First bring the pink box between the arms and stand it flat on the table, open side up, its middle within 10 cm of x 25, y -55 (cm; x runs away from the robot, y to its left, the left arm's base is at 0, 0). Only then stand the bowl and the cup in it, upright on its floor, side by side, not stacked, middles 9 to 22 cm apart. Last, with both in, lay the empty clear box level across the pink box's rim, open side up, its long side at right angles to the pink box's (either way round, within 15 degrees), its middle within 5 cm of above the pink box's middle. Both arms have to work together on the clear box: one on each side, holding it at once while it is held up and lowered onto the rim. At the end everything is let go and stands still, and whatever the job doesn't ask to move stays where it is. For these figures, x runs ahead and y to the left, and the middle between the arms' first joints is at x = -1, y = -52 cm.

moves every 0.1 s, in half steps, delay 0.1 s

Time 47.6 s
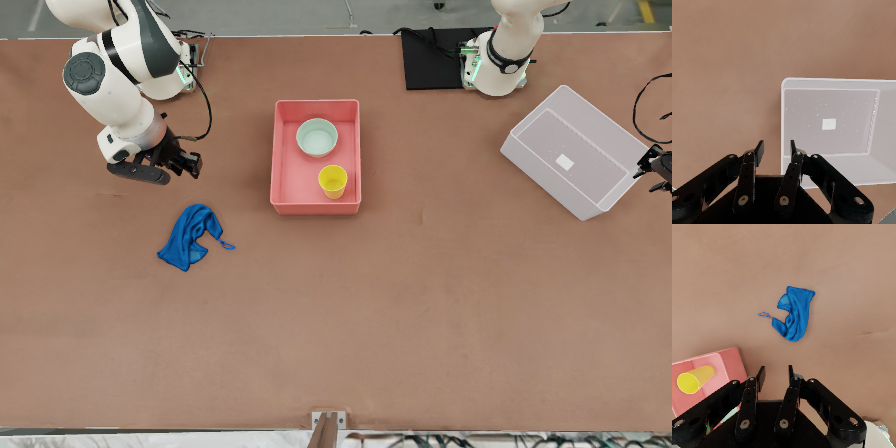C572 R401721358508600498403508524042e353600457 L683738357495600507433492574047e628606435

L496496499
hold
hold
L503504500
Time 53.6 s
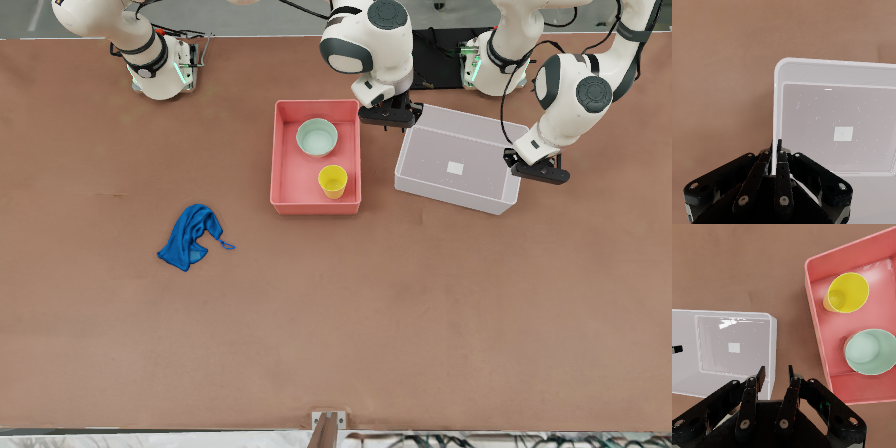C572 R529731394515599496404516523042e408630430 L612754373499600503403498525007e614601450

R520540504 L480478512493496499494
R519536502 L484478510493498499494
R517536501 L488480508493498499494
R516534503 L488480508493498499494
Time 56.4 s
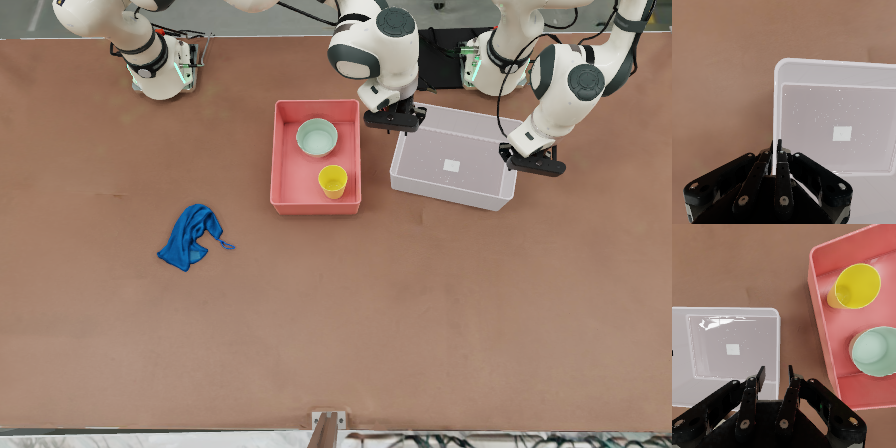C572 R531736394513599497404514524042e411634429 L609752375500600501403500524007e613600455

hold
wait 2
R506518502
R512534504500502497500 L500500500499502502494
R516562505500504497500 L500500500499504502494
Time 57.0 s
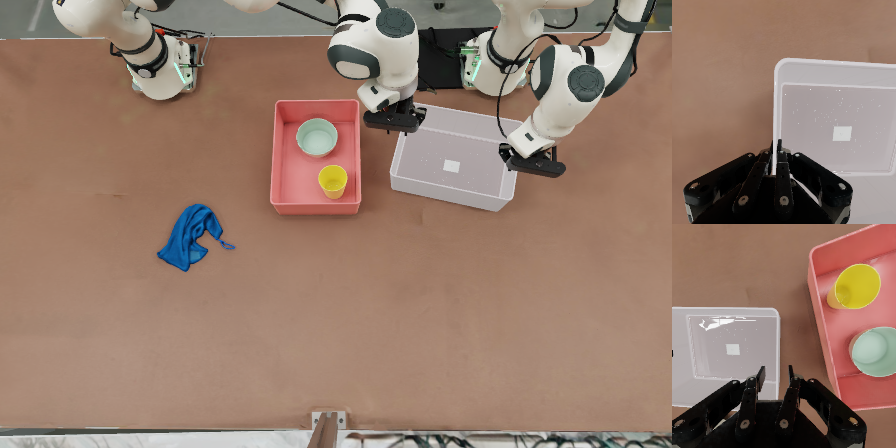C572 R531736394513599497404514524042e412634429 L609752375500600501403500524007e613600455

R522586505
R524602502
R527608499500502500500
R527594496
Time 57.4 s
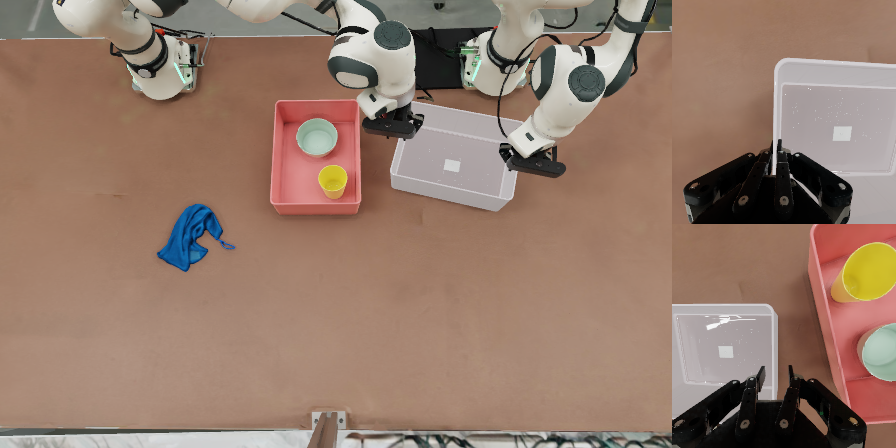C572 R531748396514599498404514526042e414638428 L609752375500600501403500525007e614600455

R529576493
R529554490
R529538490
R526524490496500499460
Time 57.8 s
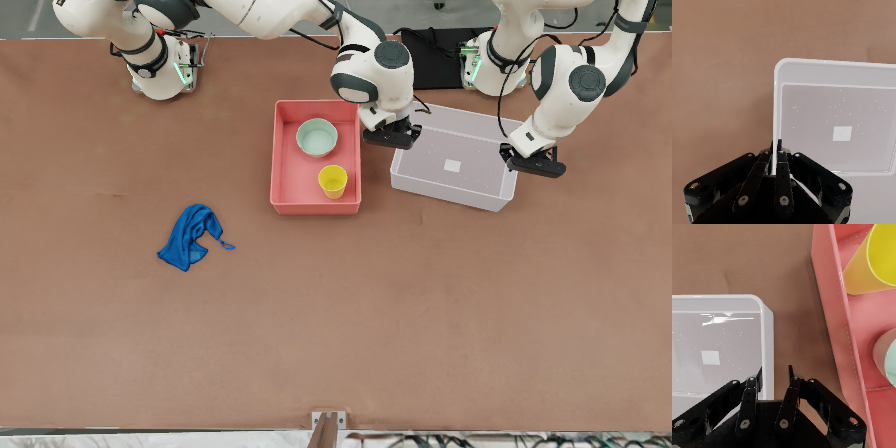C572 R532757396514599499405514527042e416643427 L609751374500600500403500526007e614600455

R523516490496500499460
R522512492496500499460
R519512492494500501474
R507516495496500505490
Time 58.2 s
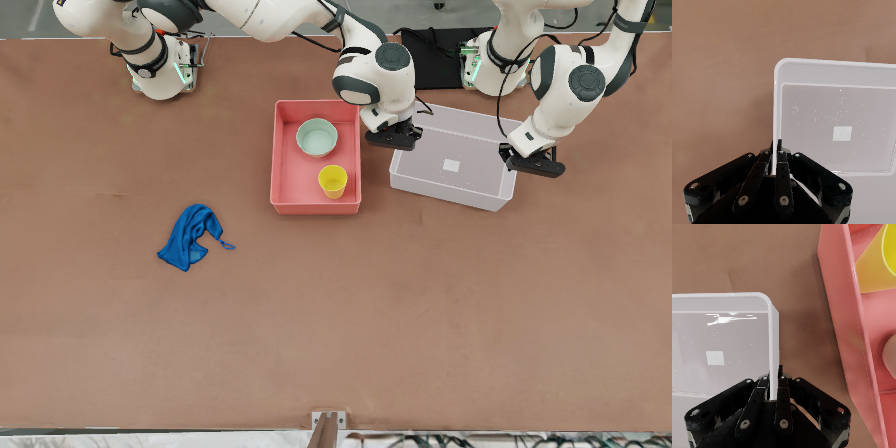C572 R534757395516599498405516527008e417645427 L609752375499600500403499526007e614600455

R505514497497500503494 L504498501
R507514498499498502494
R506514499499500502494
R506512499 L500498497
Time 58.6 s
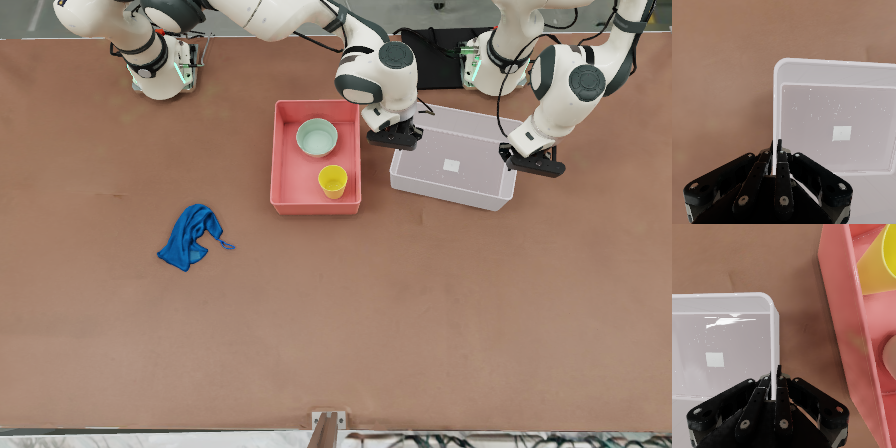C572 R534757395514599496405514526007e418646427 L609752375499600500403499526007e614600455

R503514500 L500498497
R503514500
R503512500
R503500500 L500488497500502500494
R503486500502500501494 L500480497500502503494
R503456500503500505494 L497464497502502507494
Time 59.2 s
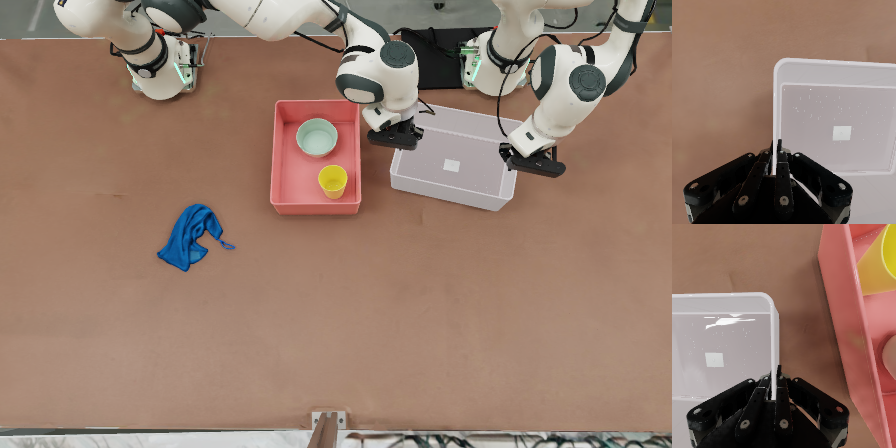C572 R534757395513599496405514526007e419646428 L609752375499600500403499526007e614600455

R500428500504500508494 L496446499502502510494
R493402502504500508494 L490426502506500512494
R486386504504498508494 L484412507504500514494
R467378506505498507494 L461398513504498511494
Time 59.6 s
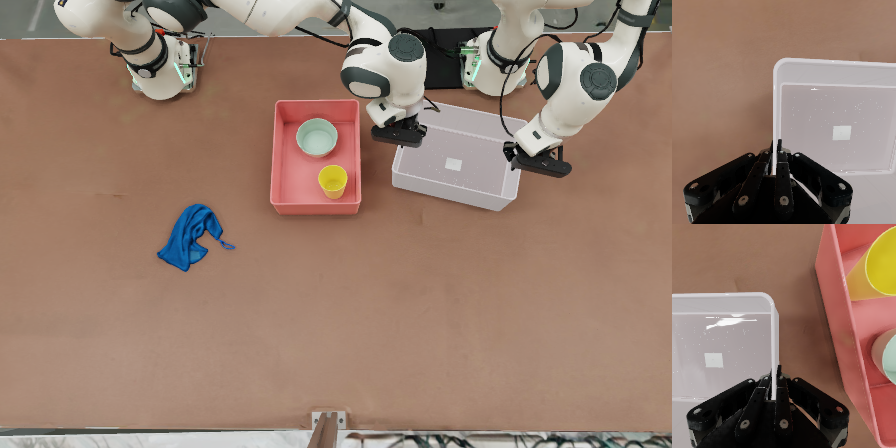C572 R535749393509600496404510527007e418645428 L610746374496600501404496526007e614600461

R447374508505496504494 L443388516504498508494
R427388510504494501494 L424394521502496507494
R412402511507492498494 L409406524502494504494
R396420511507490498494 L395424528503492503494
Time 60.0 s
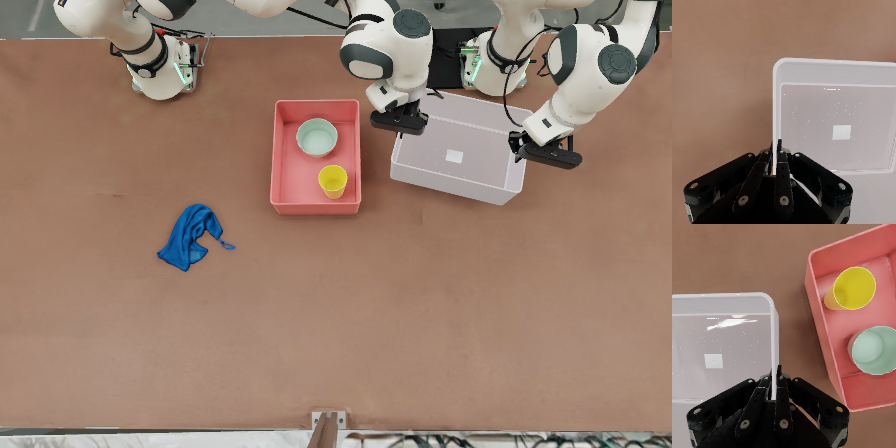C572 R531736393506600495404508527007e415638430 L606734373494600501404494526007e615601471

R389432510508490496494 L387436532505492504494
R386444510507488495494 L385448530505490504494
R386452513508488493494 L382454531505490504494
R385460512508488493494 L381460529506490502494
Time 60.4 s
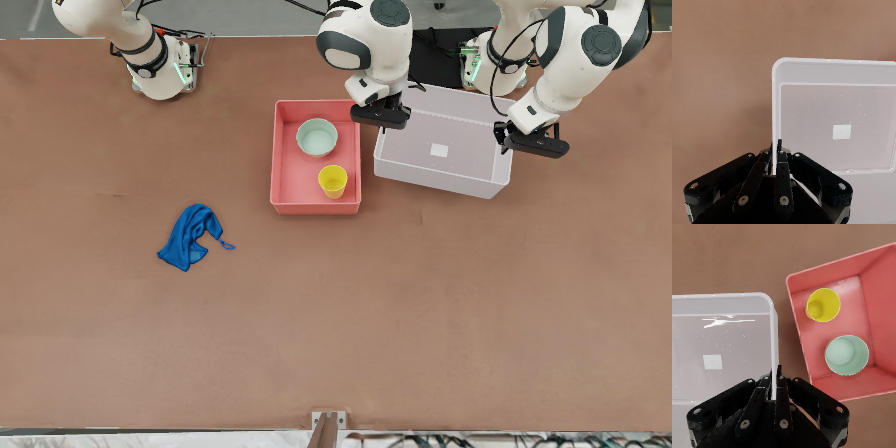C572 R516728391505600496403506523007e404625431 L592727375493600500403493522007e615602478

R385464512506488492494 L381464529504490501494
R385468512505488494494 L380468527504490501494
R383472511505488494494 L379472528503490503494
R385476512505488494494 L379476528506490502494
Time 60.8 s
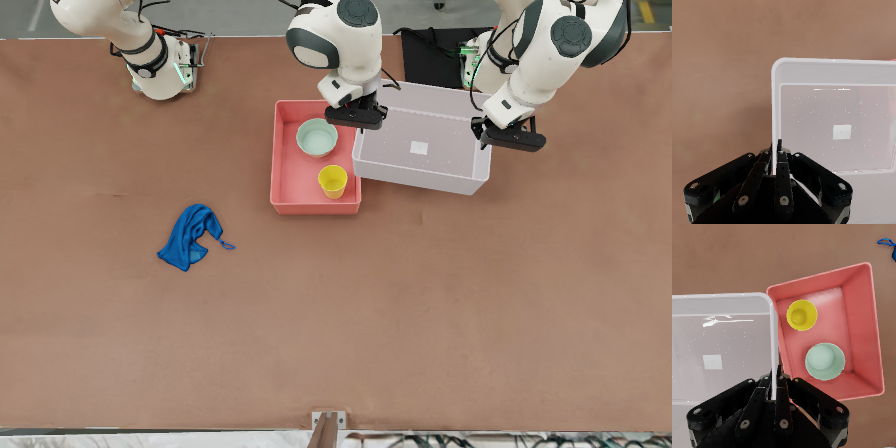C572 R502725389505600497402505519007e394616433 L578724377493600499402493518007e614602479

R383480511505488494494 L378480527506490502494
R382484509503488493494 L376482526506490502494
R380486508502490494494 L373486523506490502494
R377488509502490494494 L373490520506490502494
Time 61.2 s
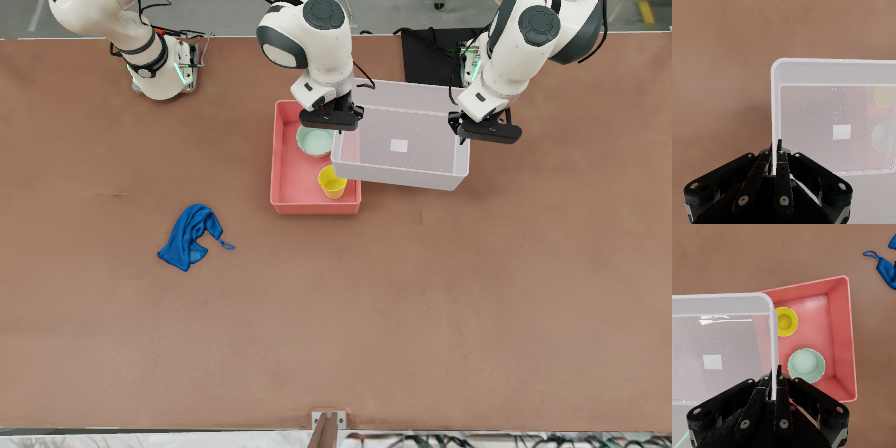C572 R490724388506600498401506514007e386611437 L567722380493600498401493514007e613602480

R377488509502490494494 L370492518507490503494
R376490507504490495494 L368494517507490503494
R374490506502490494494 L367496515507490503494
R374490506501490496494 L368496514505490504494
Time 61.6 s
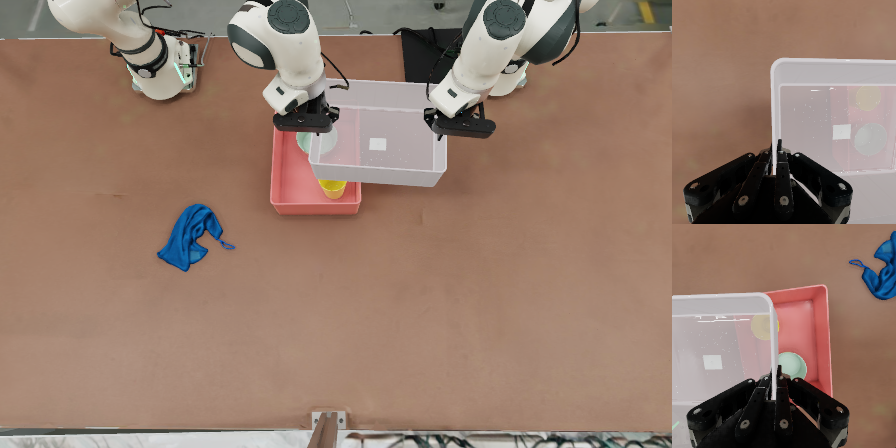C572 R476723387506600499401506509007e377606442 L553722382493600499401494510007e610602476

R374490506501492496494 L368496514505490504494
R376490507501492496494 L368496514505490504494
R379492510501492496494 L371496513505492504494
R405492513499494494494 L397496509505494504494
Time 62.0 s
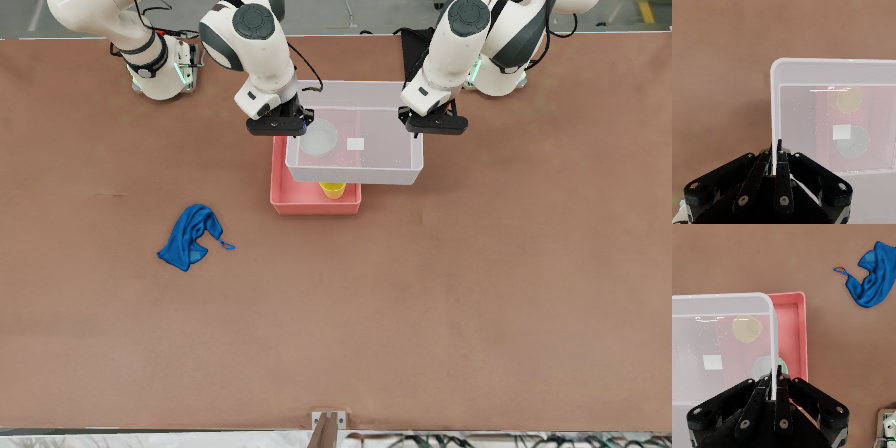C572 R461723385506600500400506505007e370603447 L539722384493600499400493505007e607601471

R413494512499496494494 L404496507503494503494
R420494513499496494494 L414494505
R424494511499496494494 L417494504
R434494511499496494494 L425494504
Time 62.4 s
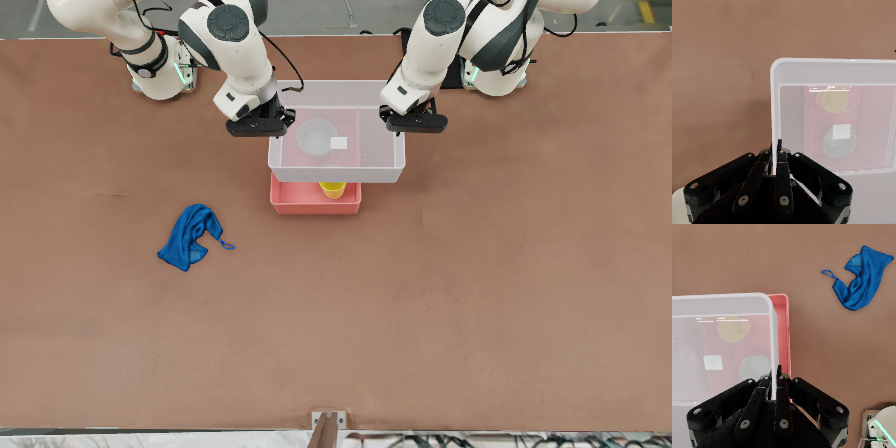C572 R451723385505600500400505503007e365601452 L529722385492600500400492503007e604601466

R440494513499496494494 L432494501502496501494
R447496514501496493494 L438494504
R450496514499496492494 L443494503
R455496515498496493494 L445494501
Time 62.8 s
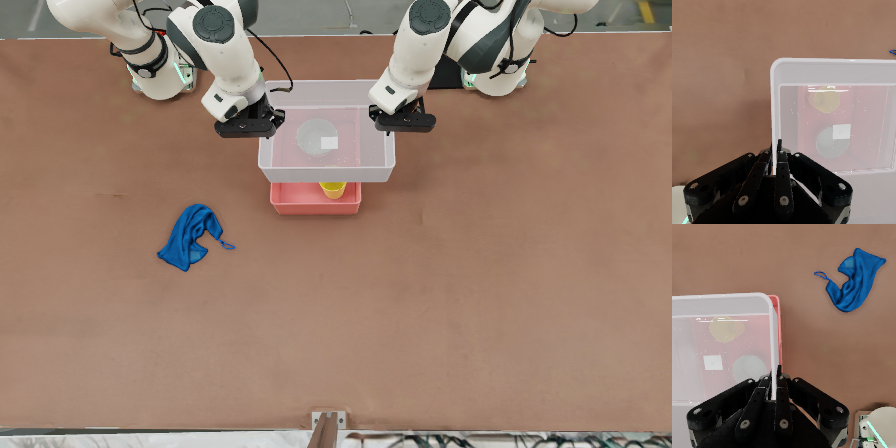C572 R445723384505600501400505502007e362600454 L523722386492600500400492502007e603601462

R455494515498498493494 L448494501
R456494513498498493494 L448494501
R456494513498496493494 L448494501
R461494513499496494494 L453494501
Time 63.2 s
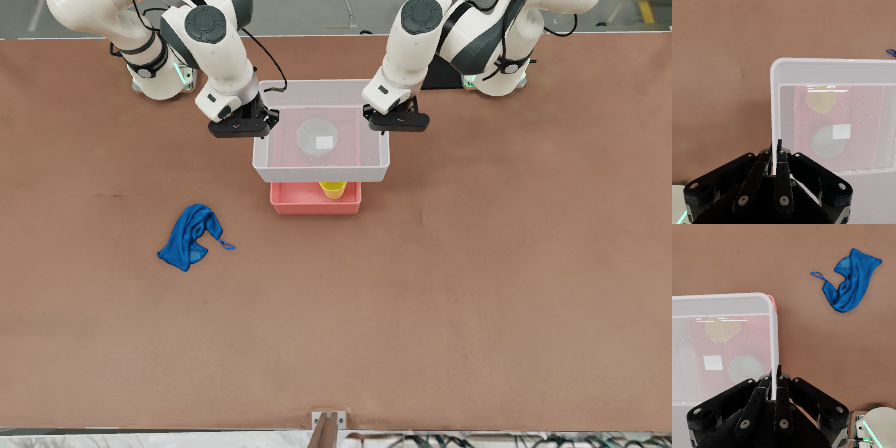C572 R442723385505600501400505501007e361600456 L520722386492600500400492501007e602601460

R469496513499498494494 L459494500
R473496514501498493494 L466494501
R476496514501498493494 L469494500
R477494515501498493494 L470494502
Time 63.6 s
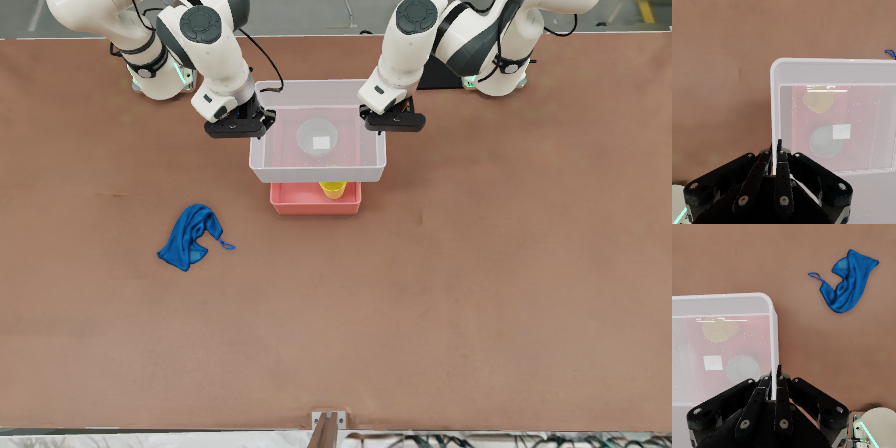C572 R440723384505600501400505501007e360600457 L518722386492600500400492501007e601601459

R483494517499498492494 L474494500
R489494517498498493494 L482494500
R497492513497498495494 L488494498
R504494508 L497496497
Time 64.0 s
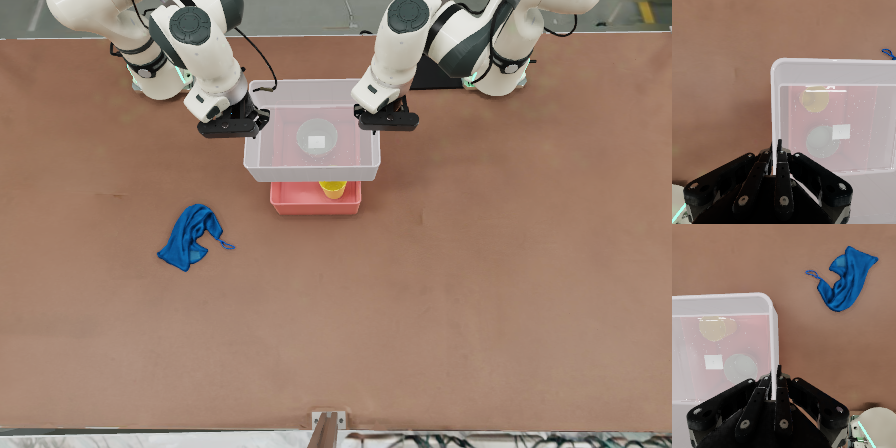C572 R437723385507600501400507501007e358600459 L514722387492600500400492501007e600601457

R509496505
R510498503
R510500500
R510500500
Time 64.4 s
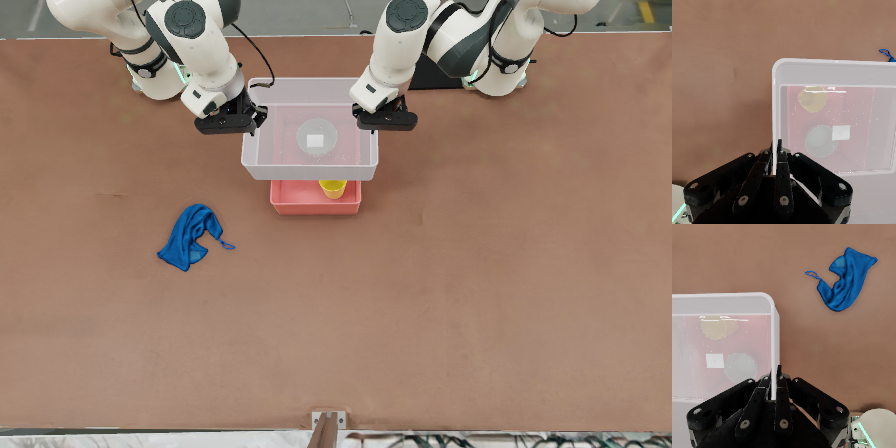C572 R437722386508600500400508501007e357600461 L514721387492600500400492502007e600601457

R508498499
R510498498
R510498498
R510498498
R510498498
R510498498
R510516498 L503516497
R510532498 L503534497
R510548498 L503550497
R510562498 L503564497
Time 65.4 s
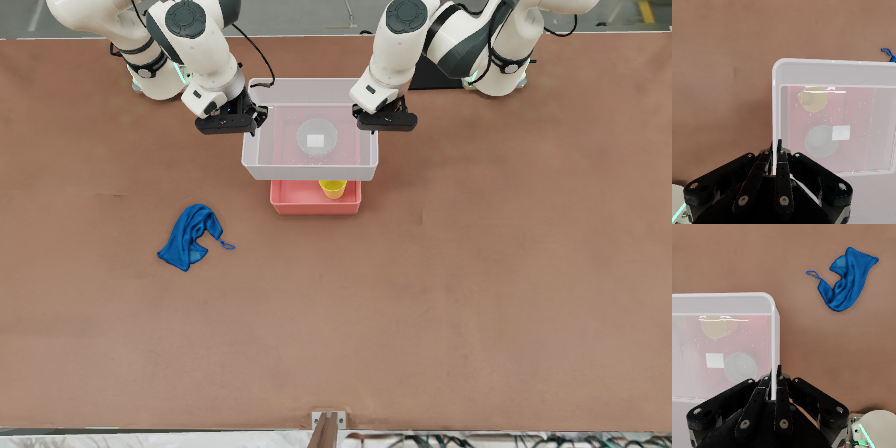C572 R437723387508600499400508500007e357600461 L514722387492600501400492502007e600601456

R509560495 L504562498
R509554495 L504556498
R512540494 L506542499
R513530493 L506532499
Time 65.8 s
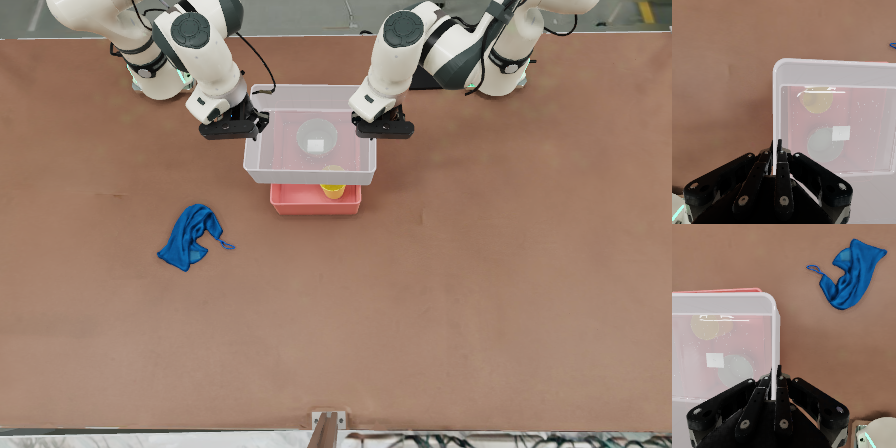C572 R436730387508600499400508500007e359600458 L514729387492600501400492502007e599602451

R512522492503500500538 L507522498497496500538
R510522490503500500537 L504520498497496500538
R510522490503500500538 L504520498497498500538
R502522491503500503526 L515524507500500497524
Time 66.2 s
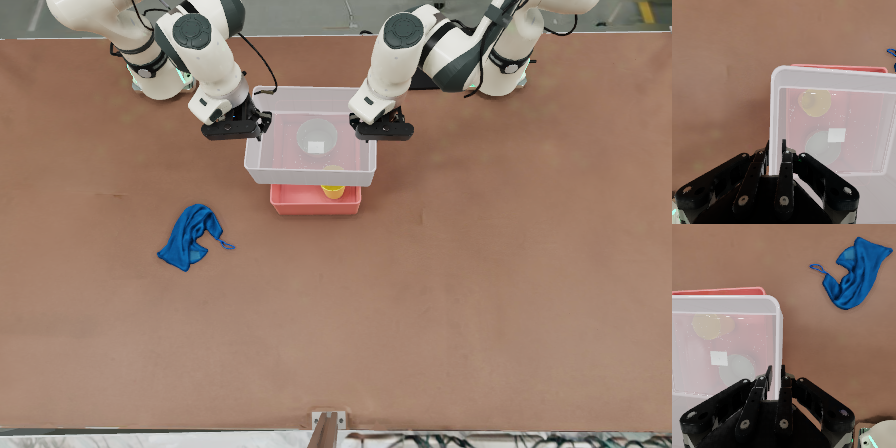C572 R438730387510600499400510500025e360600458 L512729385490599500401490499027e598602450

R495522491505500504513 L524526512502502494511
R493520489505502504500 L528528513502502494500
R493516489 L527526511502502494500
R494512488 L525520510502502494500
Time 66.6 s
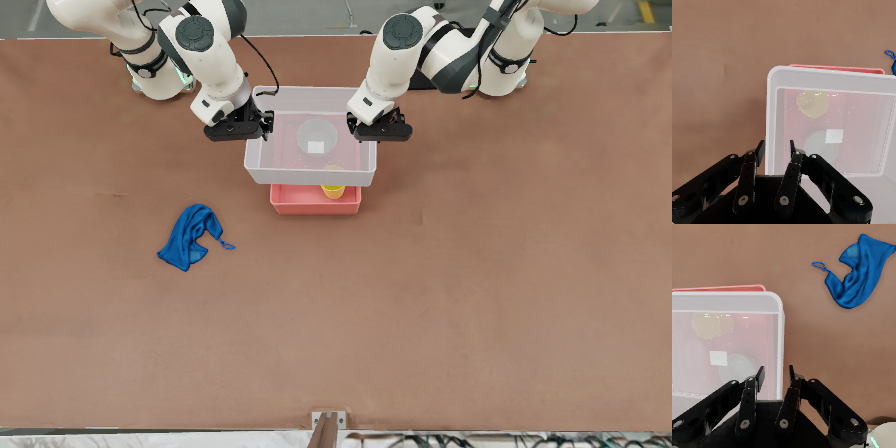C572 R438733387509600500400509500044e361600456 L512731386490600500400490499044e598602449

R498506490 L519510505
R498500493 L513502500
R498496499 L507498498
R497496500 L504496498
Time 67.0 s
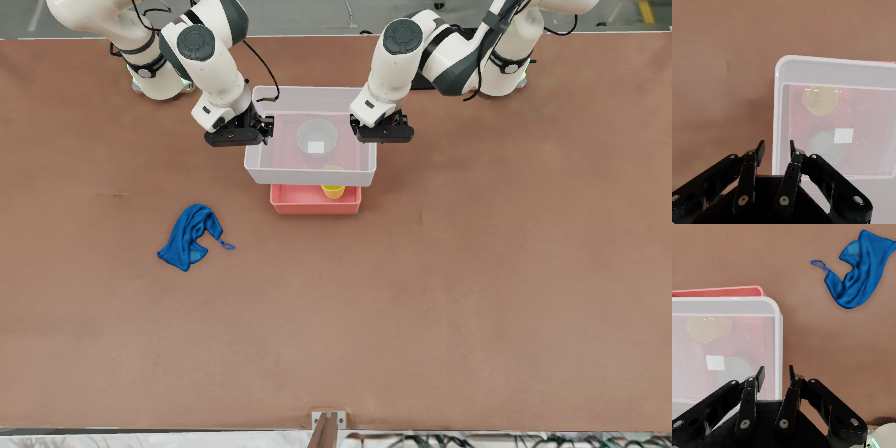C572 R438734386509600501400509501044e362600454 L514733387492600501400492499044e598603449

R493478502 L506478499
R492462504 L506462499
R487424503 L510422500
R481390505 L513386503
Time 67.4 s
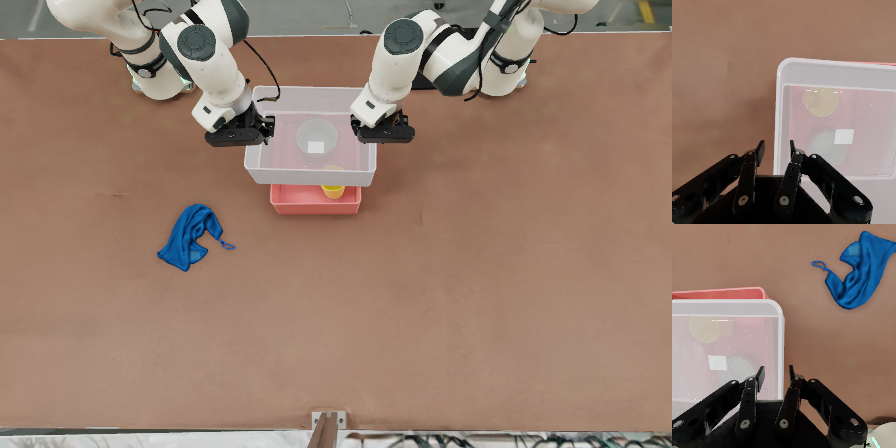C572 R439732386509600502400509501044e361600456 L515732386492600501400492499044e599602451

R468368505496498502520 L520360504499502502520
R457360506496498502520 L526352506499502502520
R450380508494500501537 L532370508499502504536
R448402510496500502524 L532392511502502504523
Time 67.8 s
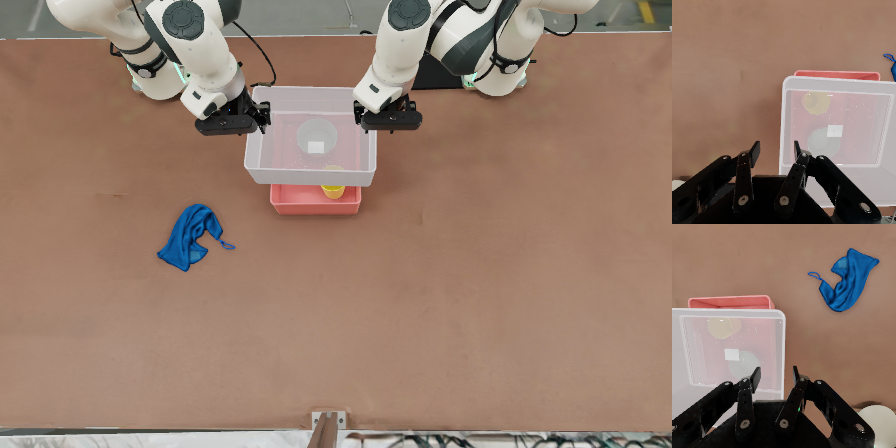C572 R437714385509600502400509500064e355600462 L518715385494600499400494499064e602601460

R454432509496500502525 L526422513503502505525
R460452508496500502515 L518440512505502507513
R469472506497500503508 L506460512505502507508
R475482505 L500472513507502508500
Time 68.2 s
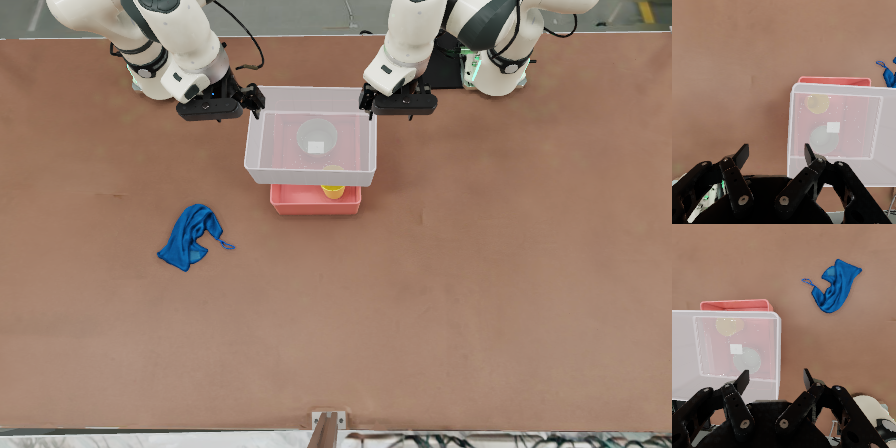C572 R434706386509600501400509500089e351600468 L522707385495600497400495499089e605601468

R478488505 L494478513507502508500
R481490505 L494480513508502506500
R482490503 L494480513506502505500
R482490503 L494480513505502507500
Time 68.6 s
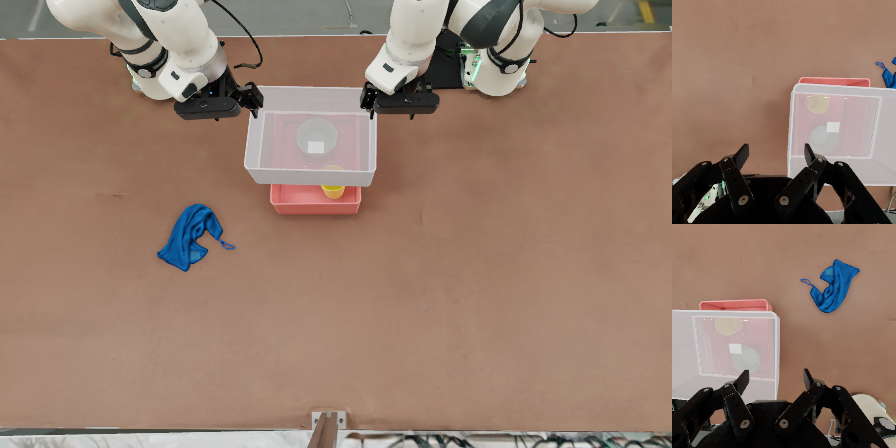C572 R433706386509600502400509500089e350600469 L522706385495600498400495499089e605601469

R485490503 L494480511505502507500
R489490504 L497484507
R493494505 L498490506
R496500505 L498496506
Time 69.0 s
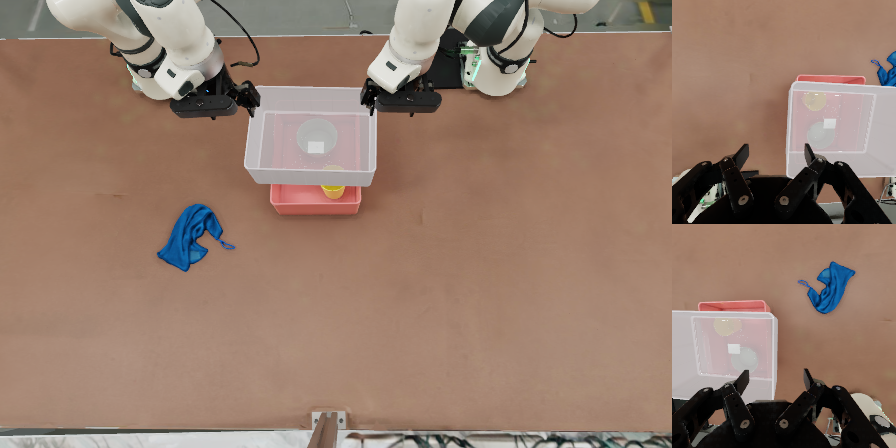C572 R431704386508600501400508500089e349600470 L522704386492600500400492500089e606601470

R496506505 L496500505
R497508503 L497504503
R502506501 L500504500
R503502500 L501504498
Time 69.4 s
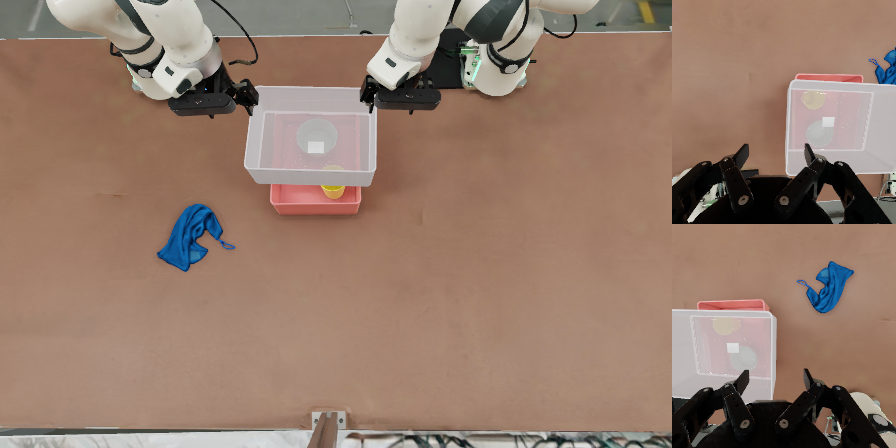C572 R430704387508600501400508500089e349600471 L522703387492600500400492500089e606601470

R504500498 L501504498
R504500495 L501504498
R504500495 L500504500
R503500497 L500504500
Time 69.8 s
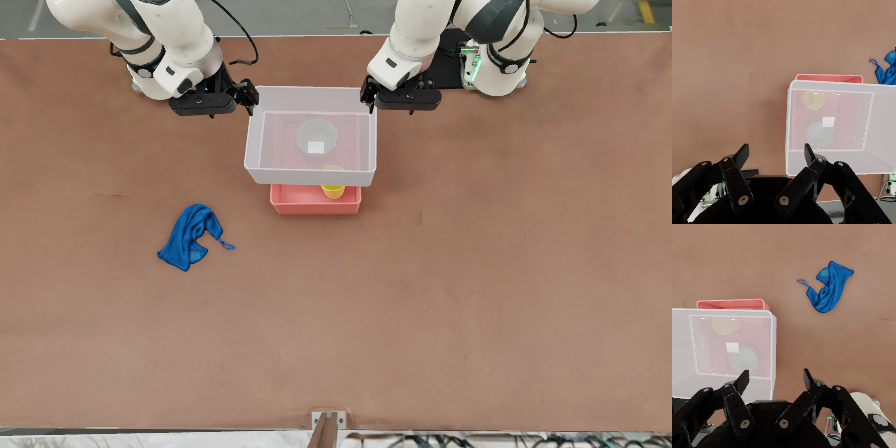C572 R430704387507600501400508500089e349600471 L522703387492600500400492500089e606601470

L500504500
L500504500
L500504500
L500504500
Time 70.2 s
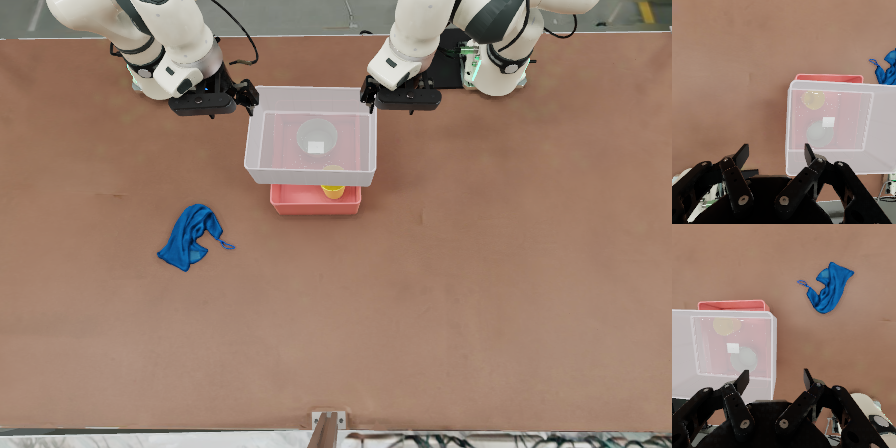C572 R431704386508600500400508500089e349600471 L522703387492600500400492500089e606601470

L500504500
hold
hold
hold
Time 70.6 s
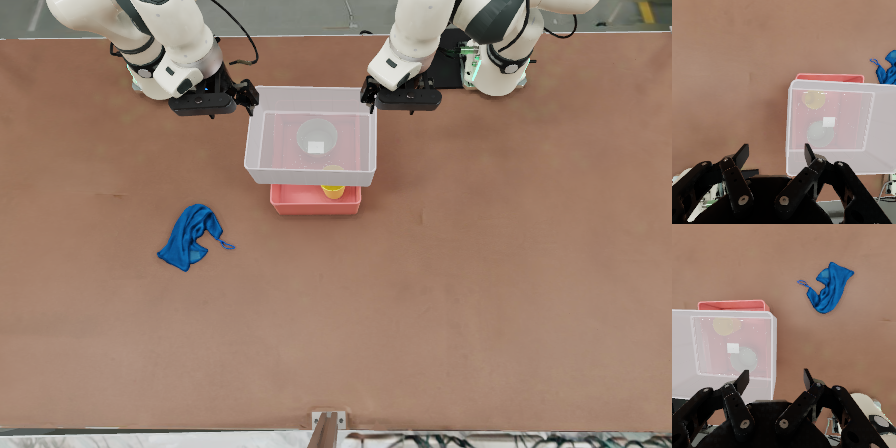C572 R431704386508600500400508500089e349600471 L522704387492600501400492500089e606601470

hold
hold
hold
hold
